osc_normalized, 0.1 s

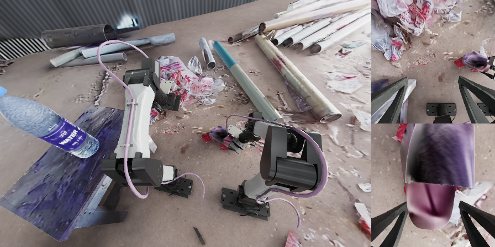R 287 -114 40, 17 39 -91, 92 -38 1, 90. L 275 220 304, 45 1 -89, 1 -100 -1, 90. Camera -93 -7 707, 56 24 -80, 24 -96 -12

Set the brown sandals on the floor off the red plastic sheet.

[-0.001, 0.002, -0.004, 0.000, 0.000, 0.000, -1.00, 0.000, 0.000, 0.000, 0.000, 0.000, 0.000, -1.00]
